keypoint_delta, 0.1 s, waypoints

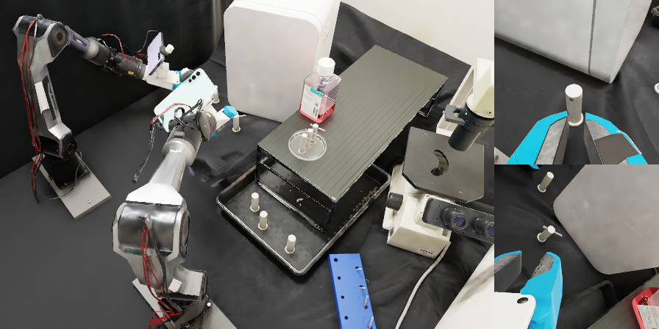R -57 723 725, 20 61 76, 79 -57 25, 28. L -148 840 981, 86 49 14, 16 0 -99, 13. Camera 904, 0 79 62, 100 0 0

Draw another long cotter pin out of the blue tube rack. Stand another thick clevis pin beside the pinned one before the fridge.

R511497469507513486506502497 L500500499501500497499500506
